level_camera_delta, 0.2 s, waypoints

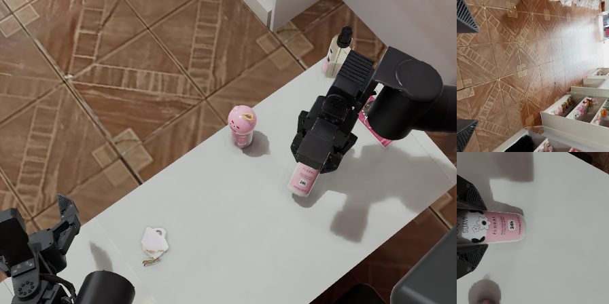R 162 1134 385, -11 97 -19, -88 -1 47, 44. L -342 1040 271, -32 58 75, 92 0 39, 103. Camera 1209, 0 94 33, 100 0 0

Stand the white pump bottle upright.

R497490503518478494486
